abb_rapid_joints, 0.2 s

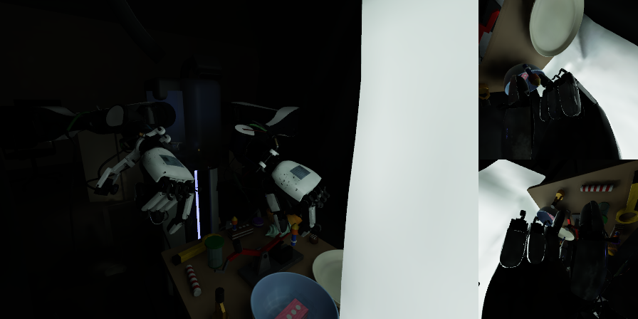R joints 4 -30 37 -27 -37 -51, 397 -248 173, -9 41 -91, -98 -21 0, 35, tips 49 100 62, 50 41 68, 27 74 -2, 39 71 -18, 48 69 -36. L joints 6 -102 78 72 81 -26, 526 -8 138, 28 -33 -90, 90 41 12, 16, tips 33 -99 63, 36 -46 71, 25 -74 9, 40 -72 -4, 57 -69 -15. Camera 821 -345 411, -81 53 -25, 55 84 0
T_ROB_R: MoveAbsJ [4.4,-29.8,37.5,-27.4,-36.7,-51.4], vmax, fine, tool0;
T_ROB_R: g_MoveTo 35.0;
T_ROB_R: Set_thumb [48.6,100.3,62.0];
T_ROB_R: Set_index [50.5,40.6,67.8];
T_ROB_R: Set_middle [27.2,73.7,-2.4];
T_ROB_R: Set_ring [39.2,71.3,-17.9];
T_ROB_R: Set_little [47.9,68.7,-36.1];
T_ROB_L: MoveAbsJ [5.7,-102.3,78.1,71.6,81.5,-25.6], vmax, fine, tool0;
T_ROB_L: g_MoveTo 16.4;
T_ROB_L: Set_thumb [33.3,-99.5,63.3];
T_ROB_L: Set_index [36.0,-46.1,70.9];
T_ROB_L: Set_middle [25.2,-74.0,8.7];
T_ROB_L: Set_ring [40.5,-72.4,-4.4];
T_ROB_L: Set_little [56.9,-69.2,-15.4];

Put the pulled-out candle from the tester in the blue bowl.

T_ROB_R: g_MoveTo 39.9;
T_ROB_R: Set_thumb [48.7,99.7,61.9];
T_ROB_R: Set_index [50.5,40.9,67.7];
T_ROB_L: MoveAbsJ [5.0,-109.5,89.3,69.7,81.5,-28.9], vmax, fine, tool0;
T_ROB_L: g_MoveTo 0.0;
T_ROB_L: Set_thumb [33.3,-99.6,63.3];
